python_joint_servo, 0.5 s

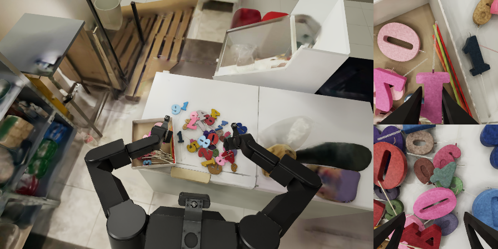R joints -59 44 78 -97 -82 -33 60, 468 -203 50, 21 20 -96, 28 -95 -13, 81. L joints 59 -38 -78 99 66 49 -70, 481 176 62, 29 -3 -96, -21 -98 -3, 26. Camera 6 22 1140, 46 3 -89, 8 -100 1
right.servo_j([-1.031, 0.774, 1.370, -1.693, -1.426, -0.581, 1.051])
right.gripper.move(0.081)
left.servo_j([1.022, -0.655, -1.358, 1.734, 1.146, 0.849, -1.221])
left.gripper.move(0.026)

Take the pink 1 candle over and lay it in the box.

right.servo_j([-1.008, 0.724, 1.391, -1.618, -1.416, -0.571, 1.026])
left.servo_j([0.933, -0.647, -1.339, 1.664, 1.164, 0.802, -1.129])
left.gripper.move(0.021)
